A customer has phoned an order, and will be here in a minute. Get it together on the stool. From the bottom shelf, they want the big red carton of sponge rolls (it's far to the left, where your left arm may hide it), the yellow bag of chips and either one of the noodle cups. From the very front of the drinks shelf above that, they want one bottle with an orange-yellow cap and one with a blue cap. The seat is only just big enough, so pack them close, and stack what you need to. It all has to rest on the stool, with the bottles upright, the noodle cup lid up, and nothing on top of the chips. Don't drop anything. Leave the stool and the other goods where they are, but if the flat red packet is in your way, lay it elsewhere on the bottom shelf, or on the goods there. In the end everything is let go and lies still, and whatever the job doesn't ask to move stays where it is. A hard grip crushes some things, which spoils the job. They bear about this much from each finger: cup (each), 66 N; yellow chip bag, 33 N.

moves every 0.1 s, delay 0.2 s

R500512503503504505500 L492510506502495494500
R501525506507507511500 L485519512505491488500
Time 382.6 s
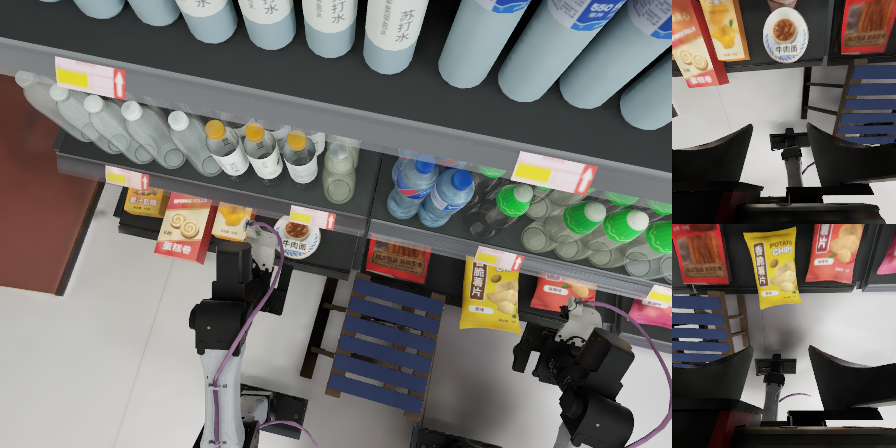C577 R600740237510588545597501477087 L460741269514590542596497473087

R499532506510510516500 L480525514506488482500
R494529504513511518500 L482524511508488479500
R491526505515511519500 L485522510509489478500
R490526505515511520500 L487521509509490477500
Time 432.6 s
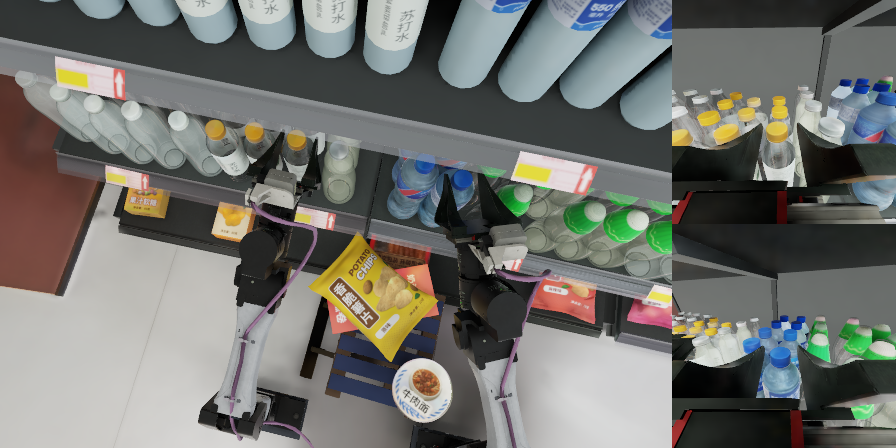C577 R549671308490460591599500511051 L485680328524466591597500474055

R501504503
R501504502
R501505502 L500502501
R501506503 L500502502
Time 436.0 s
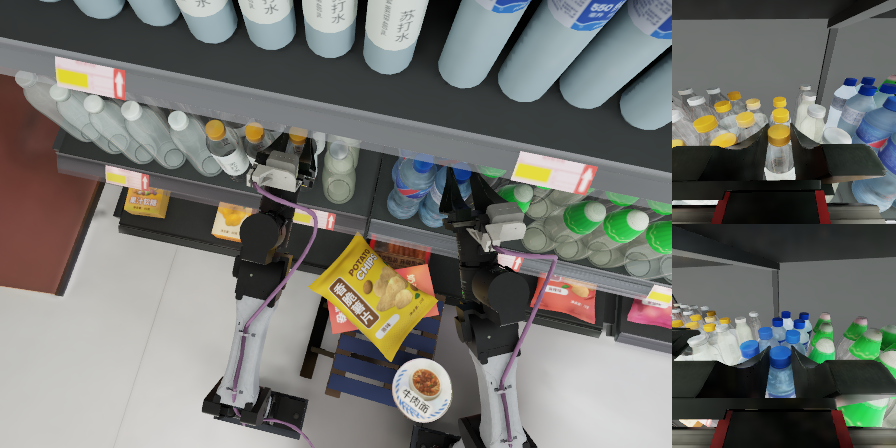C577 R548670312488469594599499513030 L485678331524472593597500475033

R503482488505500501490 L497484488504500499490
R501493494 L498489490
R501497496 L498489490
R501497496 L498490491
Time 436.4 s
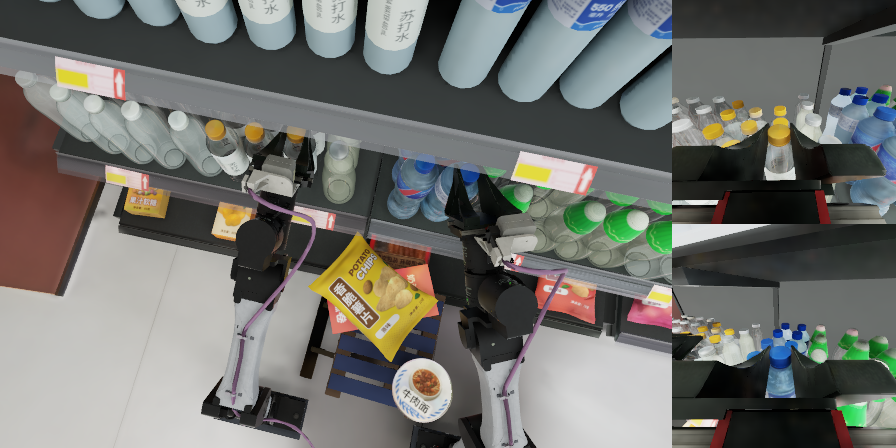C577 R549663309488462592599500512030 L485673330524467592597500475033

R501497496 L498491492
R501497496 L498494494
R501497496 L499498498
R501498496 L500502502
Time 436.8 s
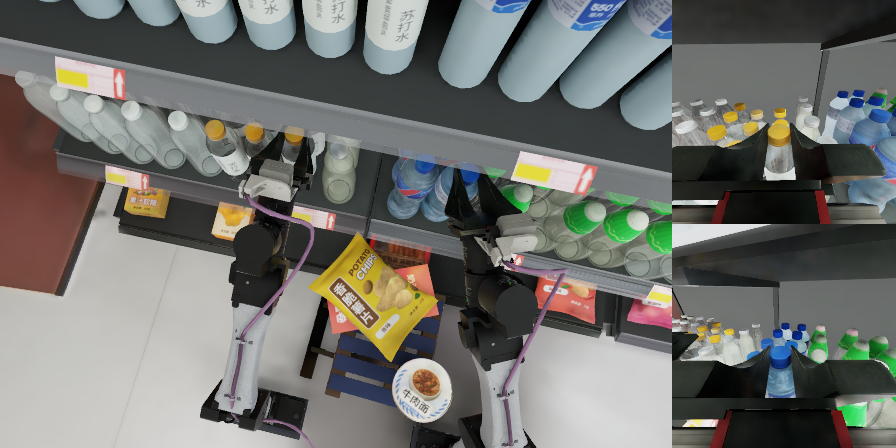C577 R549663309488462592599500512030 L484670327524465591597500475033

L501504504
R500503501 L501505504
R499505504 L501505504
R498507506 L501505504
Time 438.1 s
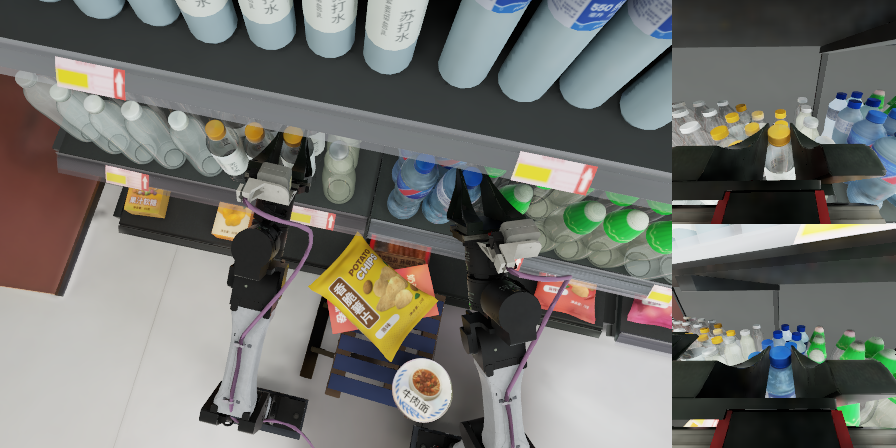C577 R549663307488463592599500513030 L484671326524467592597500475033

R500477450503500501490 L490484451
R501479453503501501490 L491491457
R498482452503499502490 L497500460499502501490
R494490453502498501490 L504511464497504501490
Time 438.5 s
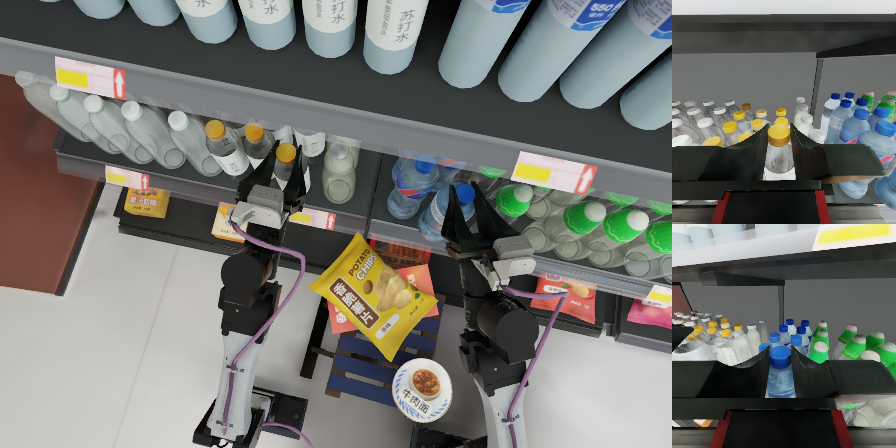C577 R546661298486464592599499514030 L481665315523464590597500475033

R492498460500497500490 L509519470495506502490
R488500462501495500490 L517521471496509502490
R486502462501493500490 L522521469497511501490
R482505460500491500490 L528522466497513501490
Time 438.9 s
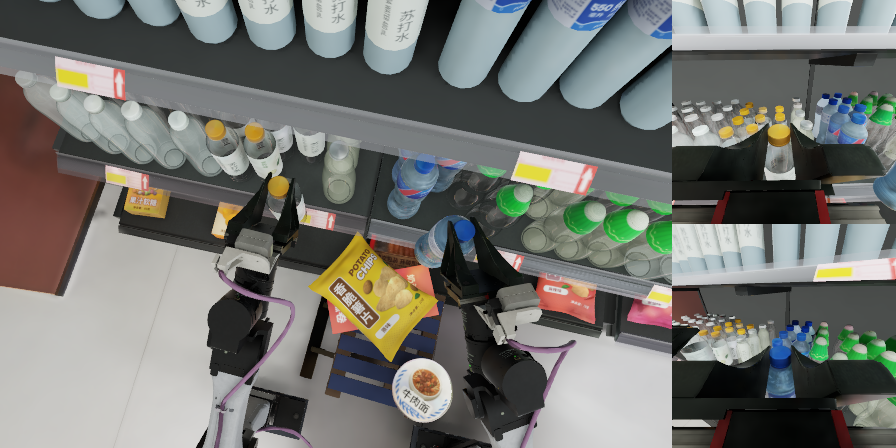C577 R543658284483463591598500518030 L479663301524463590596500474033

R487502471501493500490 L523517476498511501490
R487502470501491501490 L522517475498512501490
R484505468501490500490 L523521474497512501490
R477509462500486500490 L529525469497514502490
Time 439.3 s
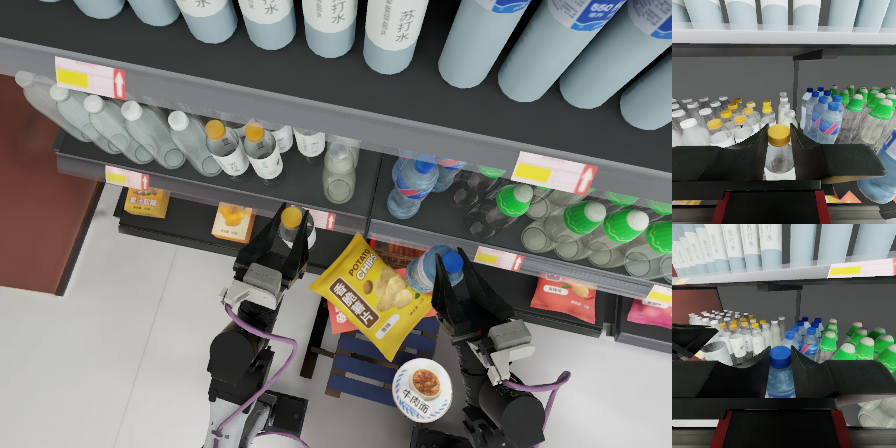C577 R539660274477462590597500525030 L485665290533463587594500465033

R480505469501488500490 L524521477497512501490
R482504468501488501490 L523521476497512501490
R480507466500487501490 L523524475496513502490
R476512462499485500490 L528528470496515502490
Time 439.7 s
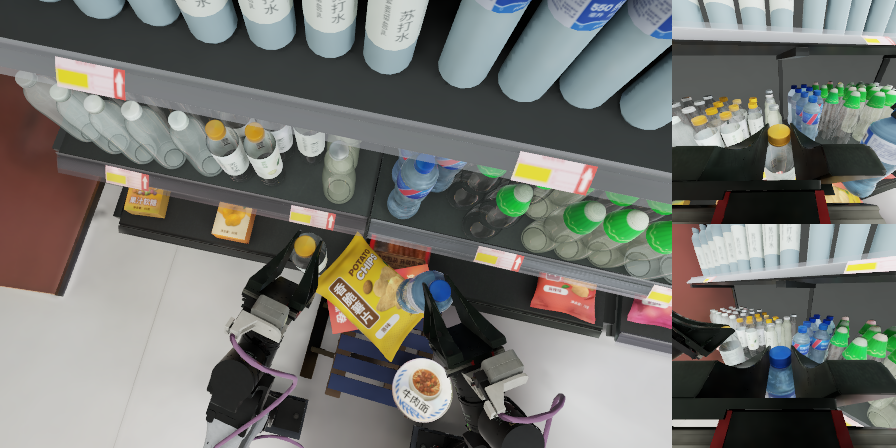C577 R534662264467462587594499535030 L490667280542463583589500455033

R482508471500488501490 L523525479496512502490
R483509471500488501490 L523526478496512502490
R482512469500488501490 L524529477496512503490
R478517464499485500490 L527534473495514503490
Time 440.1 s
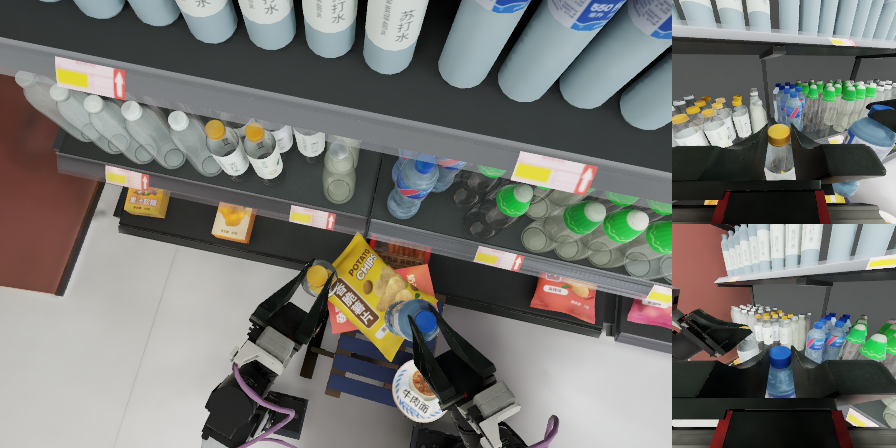C577 R528665253457462582589499546030 L495670268551462577583501445033

R483512472499488500490 L521529482496511503490
R485513473500488501490 L520530482496510503490
R484517471500488501490 L523533479496512504490
R480524466498486500490 L527537474496514504490
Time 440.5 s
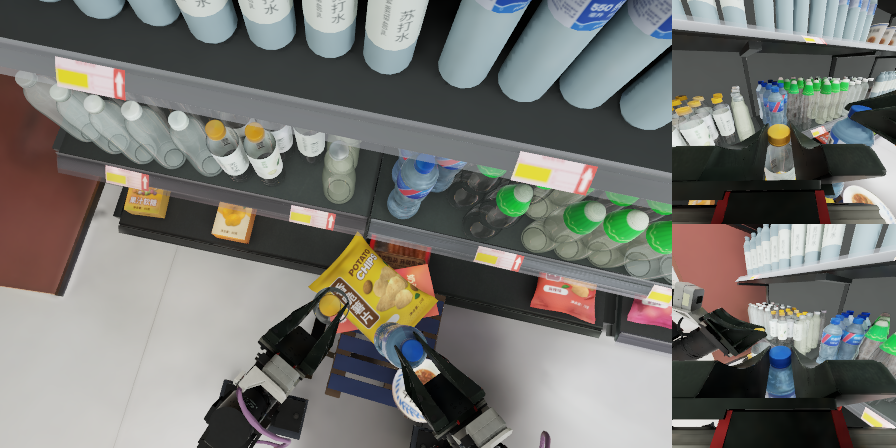C577 R523668242447461576582499557030 L500674257561462569575501434033

R484518475498489500490 L521530483496510504490
R487518476499489500490 L520532485497509503490
R489523475499489500490 L522536484497510503490
R486530470499487499490 L526544479497512504490
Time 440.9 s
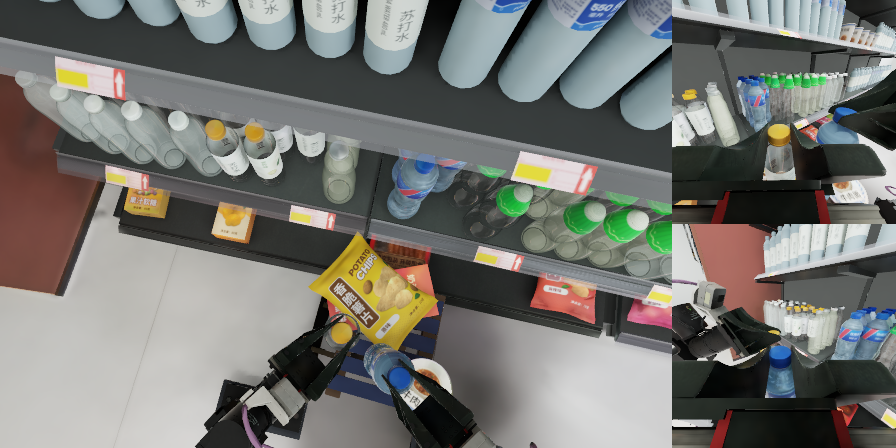C577 R519674233439461570576499565030 L505679247570462560565500424033

R488521478499490500490 L522536488497508505490
R490525483499491500490 L519539492497506505490
R492532486499493500490 L517543493498505504490
R491532488498493498490 L518544494498505505490
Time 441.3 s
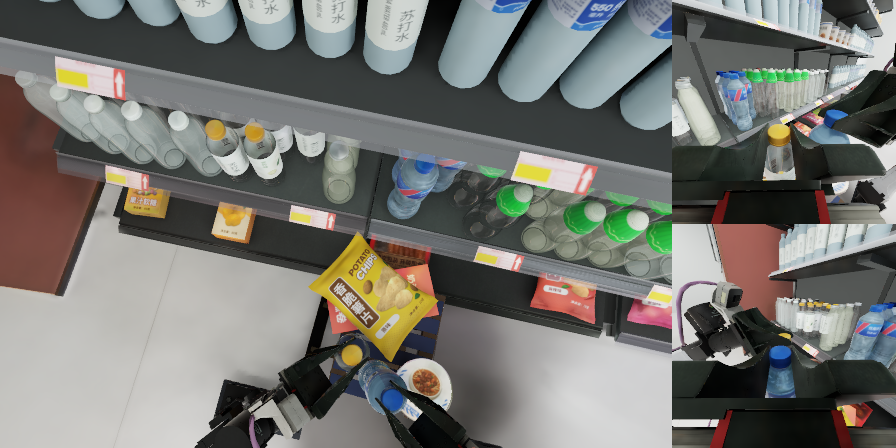C577 R517681225433461563569499573030 L509686239577462551555500417033

R491535492498494498490 L516549498498504505490
R493538496499496499490 L512551502498502504490
R494531497498497499490 L511546504498501505490
R493533499497497499490 L512549505497501506490
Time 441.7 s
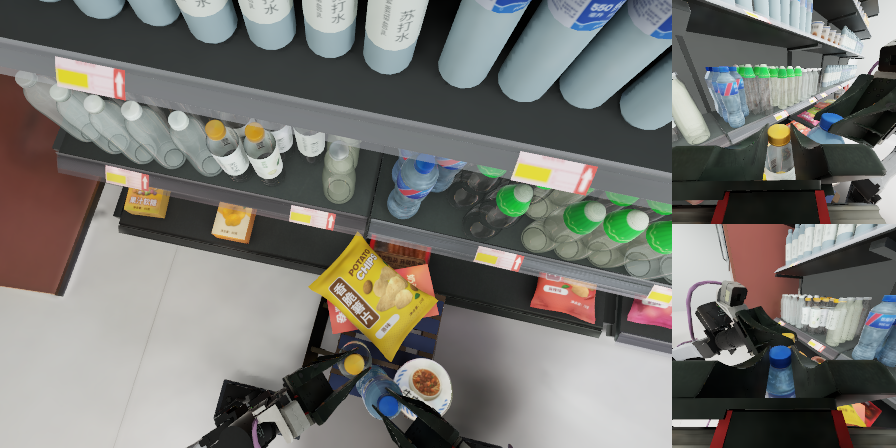C577 R516690221430460560565498576030 L510694235579461547551500414033

R494531499 L510546504498501504490
R495529499 L509542503498501504490
R495527499498498499490 L509541503498501505490
R495523499 L509537503498501504490
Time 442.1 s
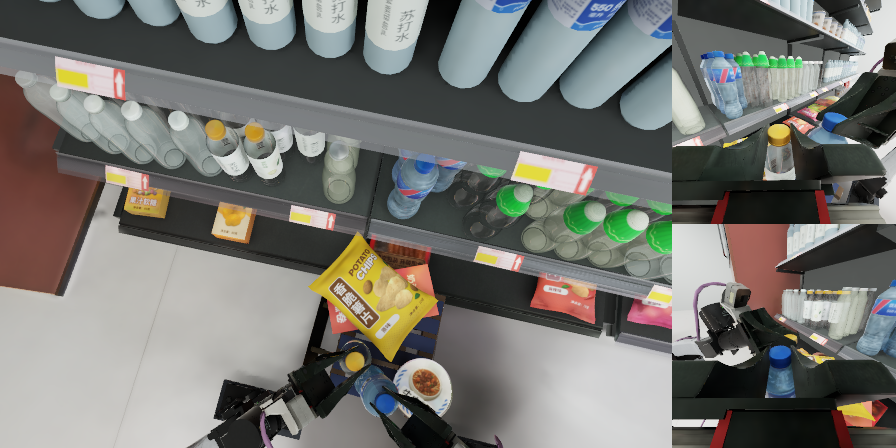C577 R516701221430461559565499576030 L511705235579462547551500414033

R496520499 L509535503498501504490
R496518499 L509534503498501504490
R495516499 L509531503498501504490
R496514499 L508528502498501504490
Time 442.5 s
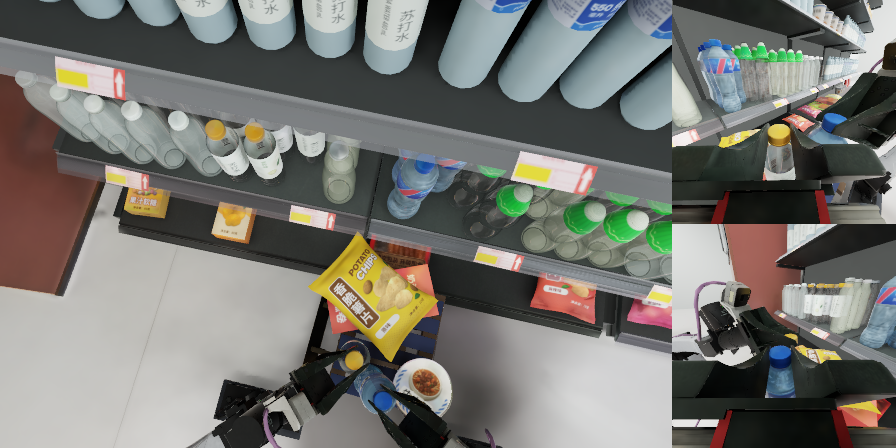C577 R516708221430461559565499576030 L511712235579462548551500414033

R496511499 L508525502498501504490
R496511499 L507524502499501504490
R496511499 L508524502499501503490
R496512499 L508526502498501504490
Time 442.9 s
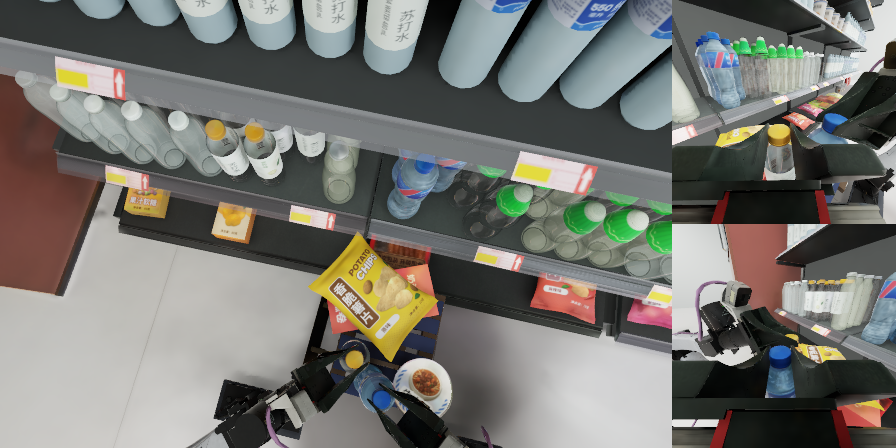C577 R515711221429461559565499576030 L511715236579462548551500414033

R496512499 L508527502498501504490
R496509499 L508524502498501504490
R496506499 L507521502498501504490
R496504499 L507518502498501504490
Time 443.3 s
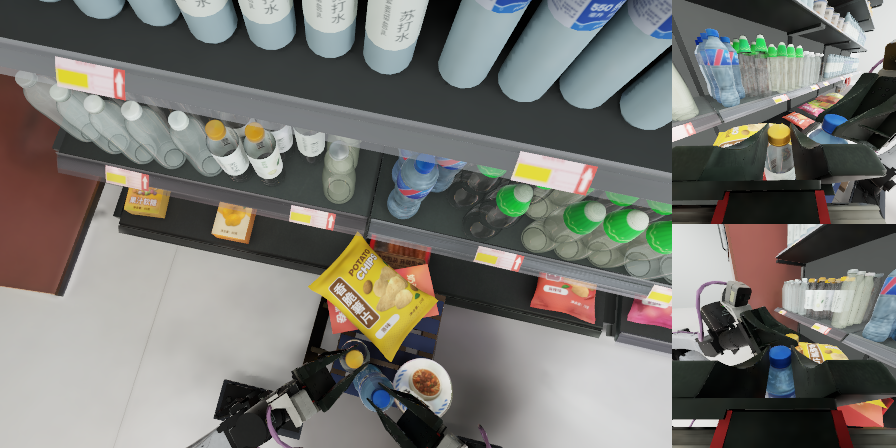C577 R515713221429461559565499576030 L511718236579462547551500414033

R497504499 L507517502498501504490
R497504499 L507518502498501504490
R496504499 L507518502498501504490
R497503499 L507516501499501504490
R497502500 L505510501
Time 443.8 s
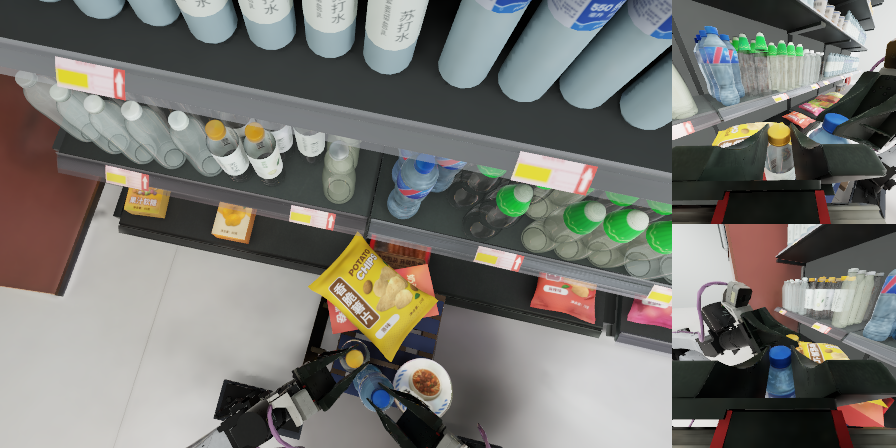C577 R515714221429461559564499576030 L511719236580463548551500414033

R498502501 L504505500
R498502501 L502502500
R498502501 L501502500
R499502501 L501502500
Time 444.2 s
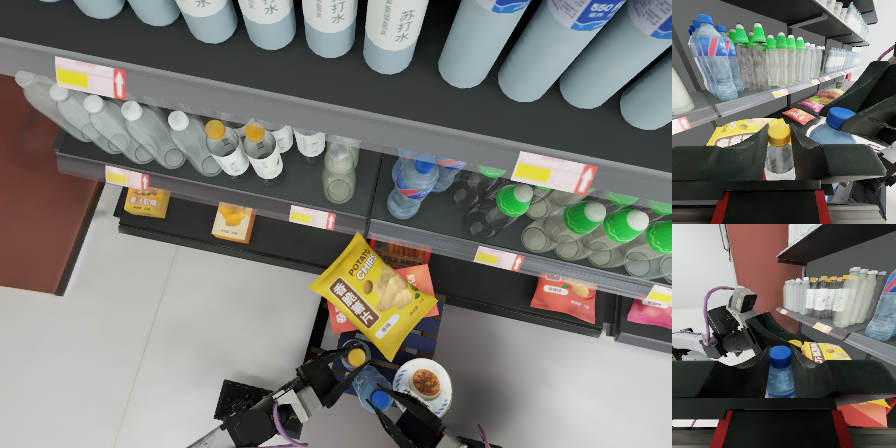C577 R515714221429461559564500577030 L512722236581465548551500414033

L501502500
L501502500
L501502500
hold
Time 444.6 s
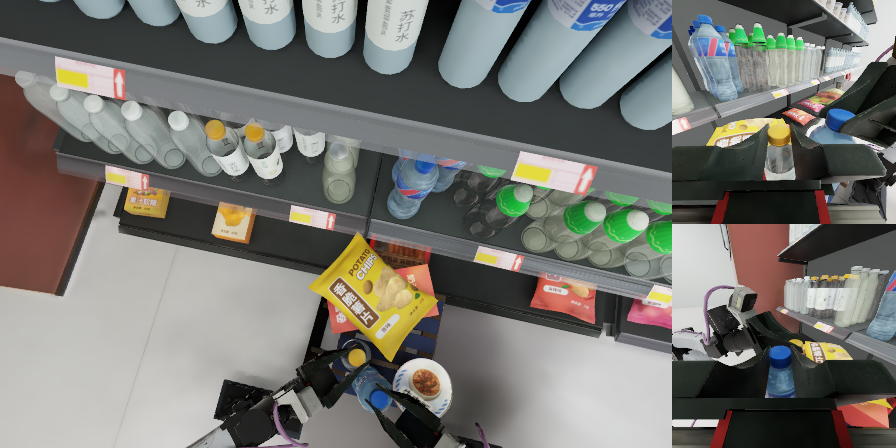C577 R515714221429461558563500577030 L513722236581465548551500414033

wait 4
R499502500500500499521 L501503501499500501523
R499504501499500499521 L502504501499500501523
R499504501499500499518 L502505501499500501518
R498507502498500497500 L503509501497500503500
R498494503498500497500 L503496502497500503500
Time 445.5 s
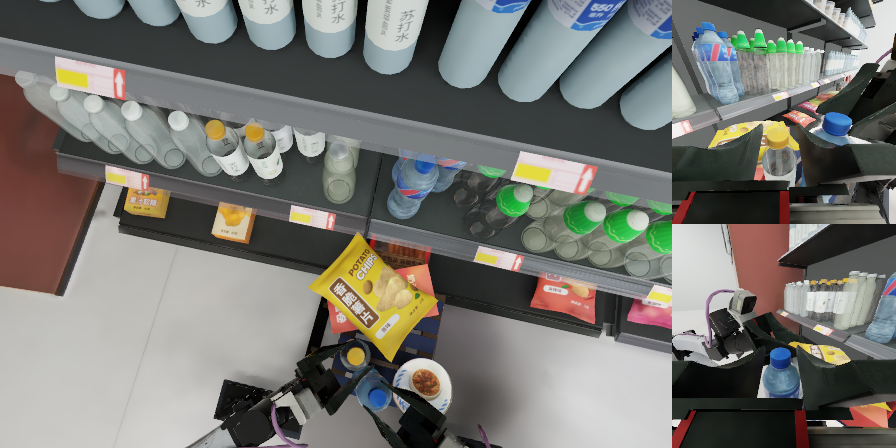C577 R515712220429459558563500577049 L512720236580462547551501414054

R498479503498501497500 L502481503497499503500
R505468510498504498500 L496471511497495502500
R513464518499509499500 L490469519497492501500
R521474527499513498500 L484479528497487502500
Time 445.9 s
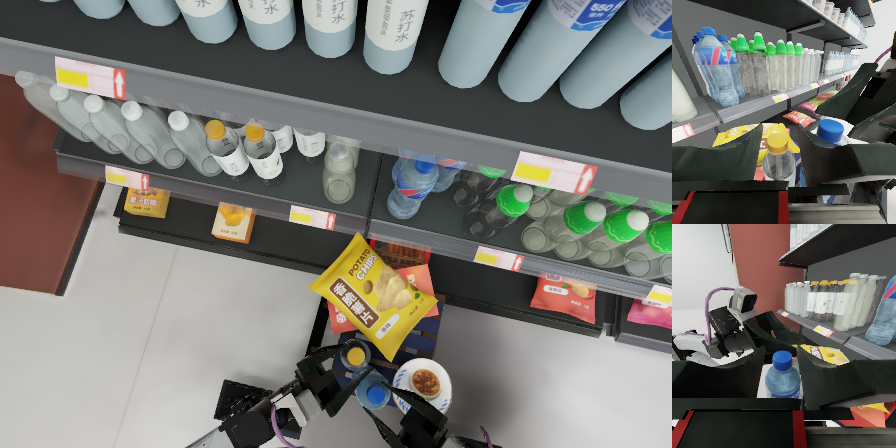C577 R516706220429460558563499577050 L512714236580462547551502414054

R525483531498515498500 L480487533496485502500
R525490530497515498500 L481493531496486503500
R515495520497510498500 L488498522496490503500
R513497517497508498500 L490499517496492502500
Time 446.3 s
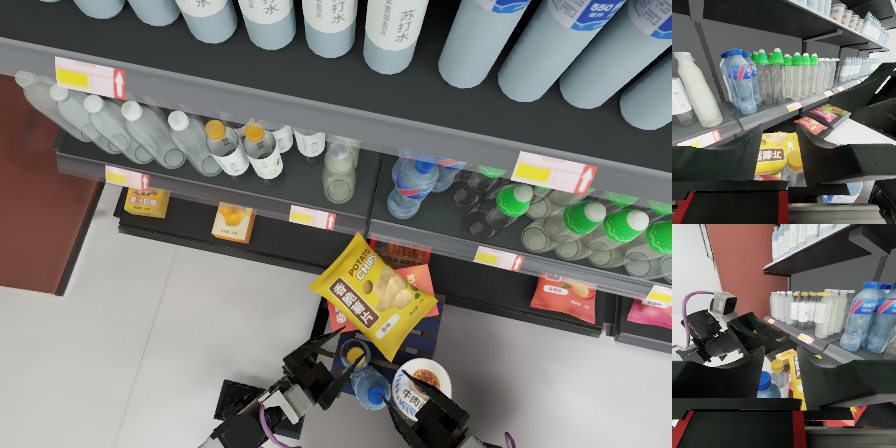C577 R523698227438459567573499568050 L506706243572462557563502422054

R515498517497509498500 L489500516496492502500
R516498517497509498500 L487500518495491502500
R513498514497507498500 L489501517495492502500
R511498512497506498500 L491502515496493502500
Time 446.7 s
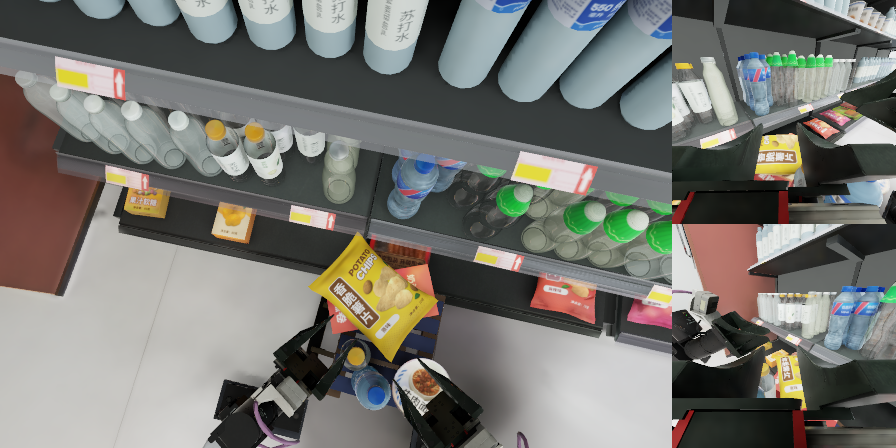C577 R529696232445459572579499561050 L502703248567462563569502428054

R508499511497505498500 L493504513496494502500
R506500510497504498500 L493504513495495502500
R506501510497504498500 L493504513495495502500
R506502510497504498500 L493503512496495501500
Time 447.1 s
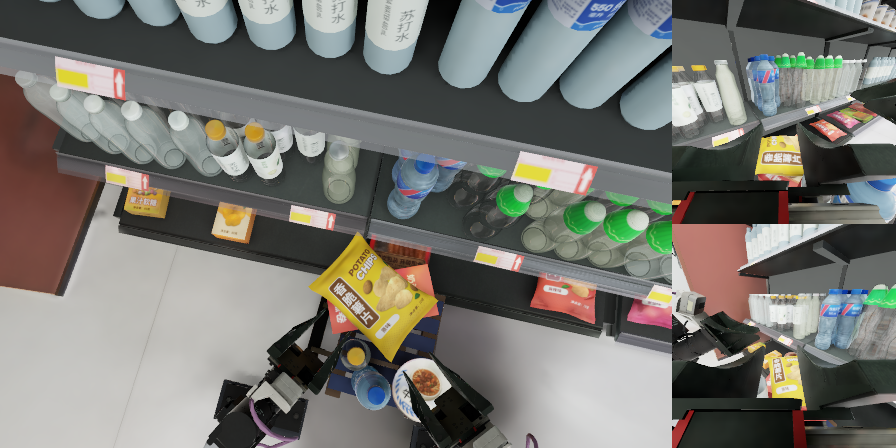C577 R532694234449459575583499556050 L499702251564462567573502432054

R506501509497504498500 L496504510496496501500
R504502507497503498500 L498505508495497501500
R502502506497502498500 L498505508495498501500
R501503506497502498500 L498505507496498501500
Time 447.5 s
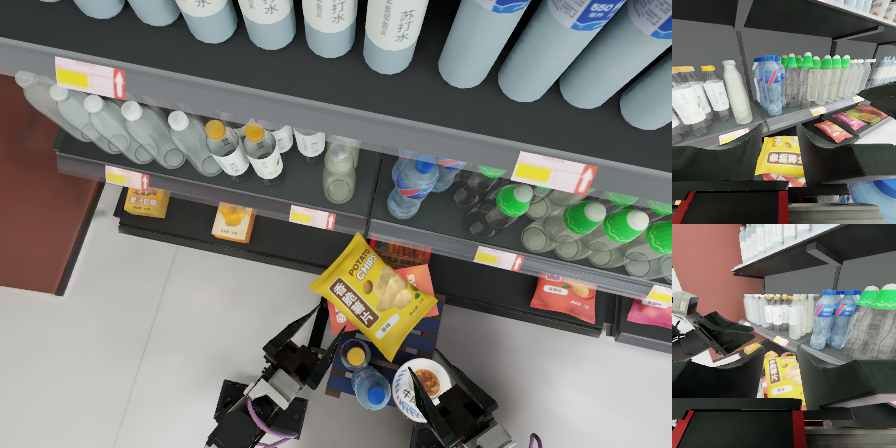C577 R535693236452459577585499553050 L498701252561462570576502435054

R500503505497502498500 L499506507495498501500
R500504505497501498500 L500507506495499501500
R500504505497501498500 L500506506495499501500
R500502504 L499505505496499501500
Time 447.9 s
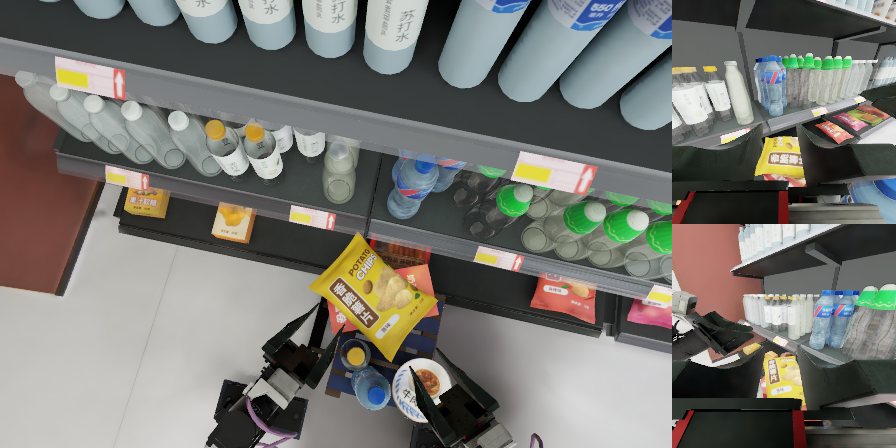C577 R535693236452459578585499553050 L497701253560462570576502435054

R501501503 L500503503
L500500501
L500500500
hold
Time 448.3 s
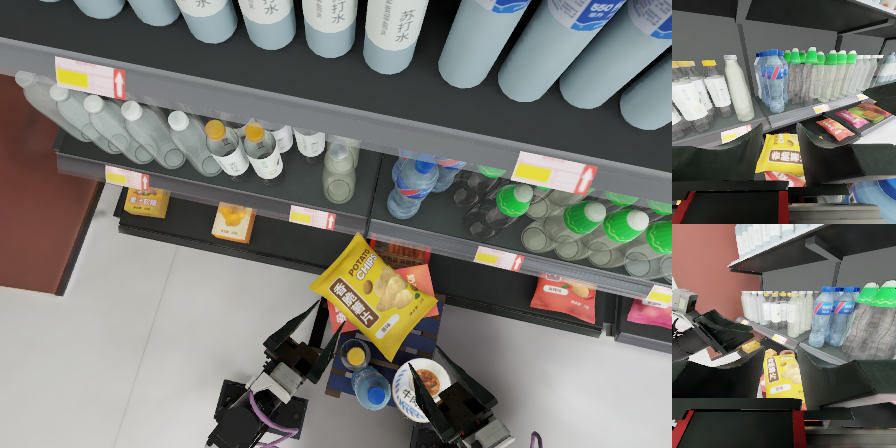C577 R535694237452461579586499552050 L497703254560466572577501436054

hold
hold
hold
hold
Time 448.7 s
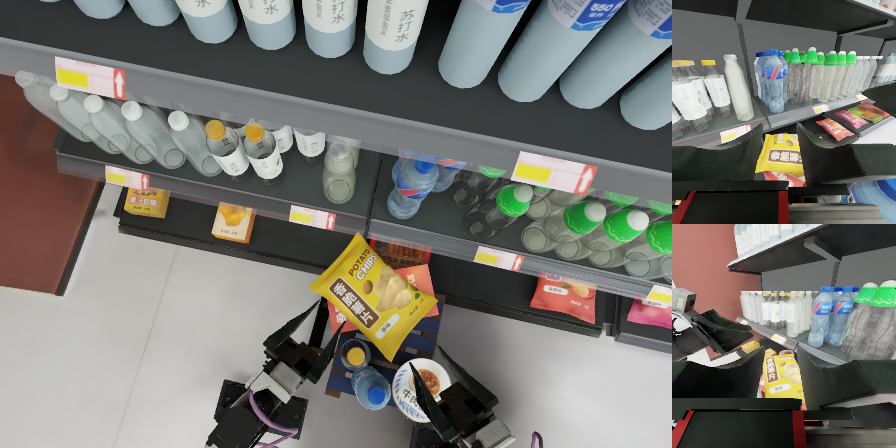C577 R535694238452461579586499551050 L497703254560466572577500436054

hold
hold
hold
hold
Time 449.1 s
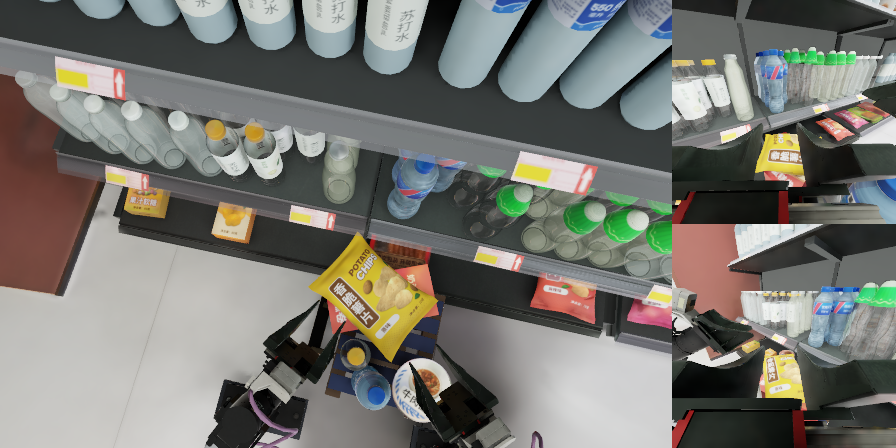C577 R535694237452461579586499552050 L497703254560466572577500436054

hold
hold
hold
hold
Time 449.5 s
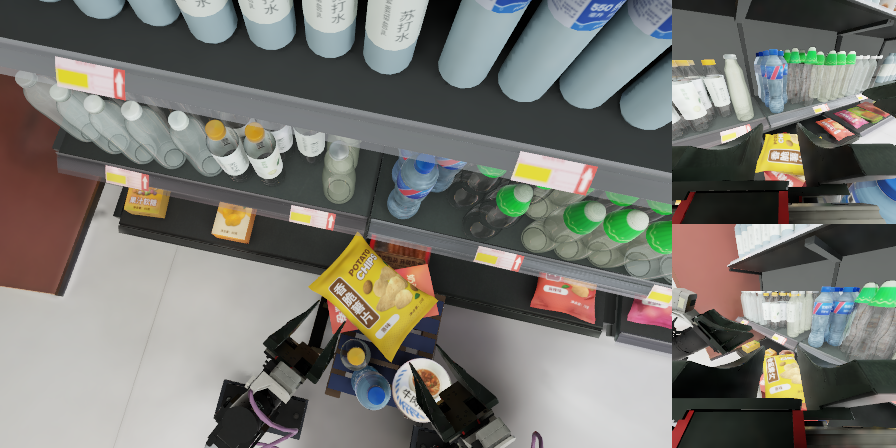C577 R535694237452461579586499552050 L497703254560466572577500436054

hold
hold
hold
hold
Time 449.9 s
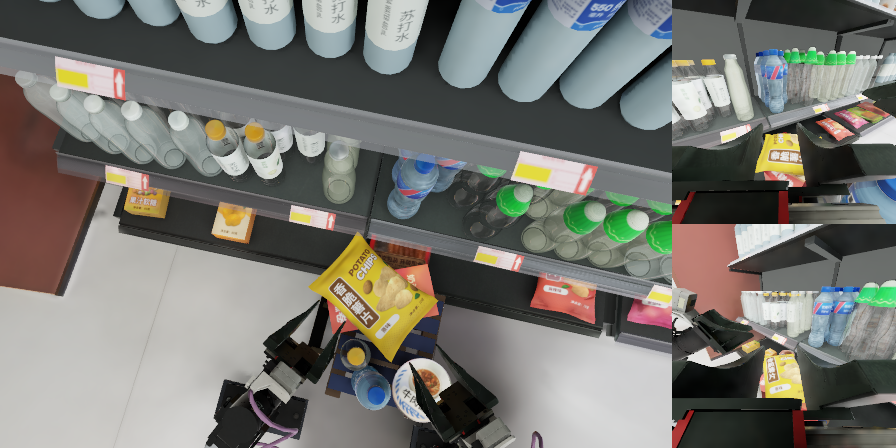C577 R535694237452461579586499552050 L497703254560466572577500436054

done
